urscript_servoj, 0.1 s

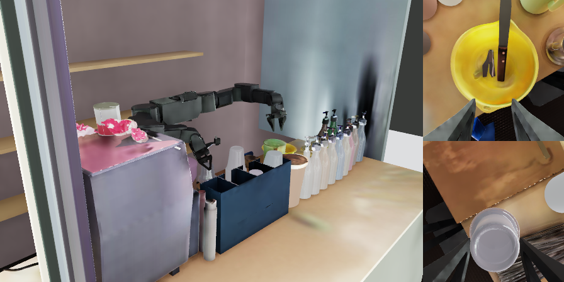R joints -95 43 104 -134 -92 -28 54, 427 -80 122, 17 36 -92, 89 -46 -2, 60. L joints 100 -98 -96 104 91 -24 -77, 417 477 170, 28 -15 -95, -50 -87 -1, 44. Torso joints 13. Base. Camera 1589 -1185 829, -67 66 -34, 70 72 0
servoj([-1.6571, 0.7487, 1.8177, -2.3365, -1.6012, -0.4843, 0.9498]) # right
rq_move(103) # right
servoj([1.7504, -1.7081, -1.6684, 1.8147, 1.5959, -0.4145, -1.3388]) # left
rq_move(142) # left
set_torso([0.013])
set_base([0.000, 0.000, 0.0000])

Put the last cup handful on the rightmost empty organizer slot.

servoj([-1.7327, 0.7835, 1.7024, -2.3412, -1.7123, -0.5686, 1.0429]) # right
rq_move(113) # right
rq_move(144) # left
set_base([0.000, 0.000, 0.0003])
